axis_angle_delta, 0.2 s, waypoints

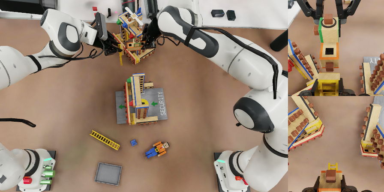R 572 -28 322, -3 42 -91, -98 -20 -7, 32. L 549 95 329, 17 -69 -70, -98 -18 -6, 32. Camera -12 -4 1117, 35 -4 -93, 0 -100 4

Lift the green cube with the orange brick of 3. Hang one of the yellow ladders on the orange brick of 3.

right position: 0.0 0.0 0.0; rotation: 0.51 0.70 -0.50 0.1; gripper: 0.0
left position: 0.2 -0.8 -0.2; rotation: -0.54 -0.78 0.33 0.8; gripper: 0.0
